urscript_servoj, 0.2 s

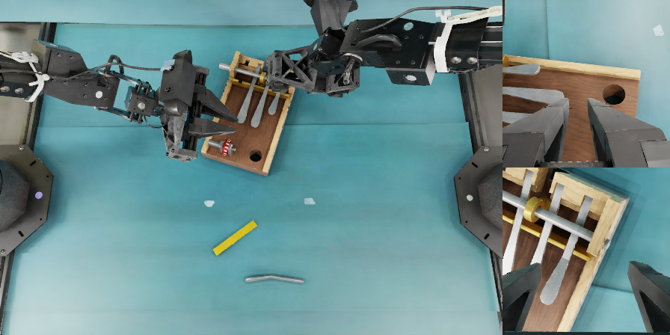R joints -25 11 22 -7 37 68, 199 -74 77, 23 29 -93, 6 -96 -29, 60. L joints 26 7 45 57 -31 -32, 117 38 94, -5 -86 -51, -99 10 -6, 13. Camera -134 -1 685, 28 1 -96, 1 -100 0
servoj([-0.4374, 0.1920, 0.3771, -0.1303, 0.6395, 1.1950]) # right
rq_move(21) # right
servoj([0.4483, 0.1252, 0.7849, 0.9893, -0.5435, -0.5610]) # left
rq_move(206) # left

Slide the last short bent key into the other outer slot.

servoj([-0.4313, 0.1572, 0.4415, -0.1387, 0.5502, 1.1428]) # right
rq_move(22) # right
servoj([0.3279, 0.0862, 0.7925, 0.8834, -0.3775, -0.5596]) # left
rq_move(210) # left
